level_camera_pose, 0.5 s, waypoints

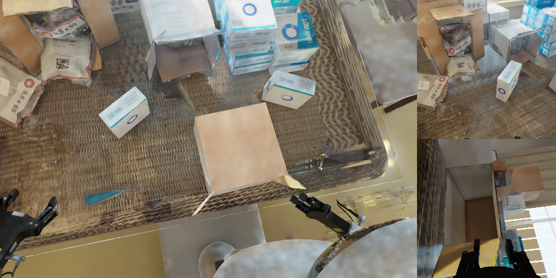R 330 744 33, -84 0 55, 7 -99 11, 40. L -279 626 23, 16 58 79, 98 0 -20, 69. Camera 855, 11 96 25, 99 -12 0
R582686258416500555507401511040 L430657256516558579598500480069

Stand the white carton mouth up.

R569681268414500551501400500039
